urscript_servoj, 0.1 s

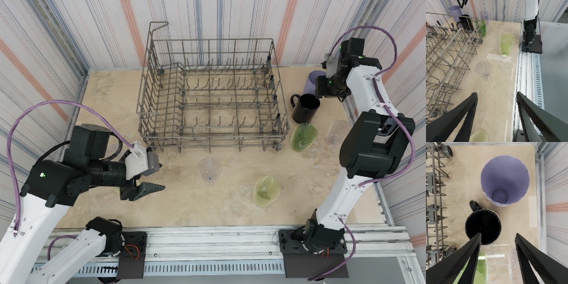R joints -11 112 101 -52 -2 -10, 470 -397 157, 44 -5 -90, -4 -100 4, 49. L joints -21 45 55 -65 42 42, 126 134 250, 17 -77 -62, -98 -22 1, 57. Camera -113 -6 845, 49 0 -87, -1 -100 -1
servoj([-0.1913, 1.9600, 1.7546, -0.9084, -0.0383, -0.1666]) # right
rq_move(116) # right
servoj([-0.3746, 0.7768, 0.9605, -1.1285, 0.7301, 0.7322]) # left
rq_move(94) # left

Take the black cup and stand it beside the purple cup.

servoj([-0.1981, 1.9040, 1.7662, -0.9248, -0.0425, -0.1721]) # right
rq_move(115) # right
rq_move(92) # left
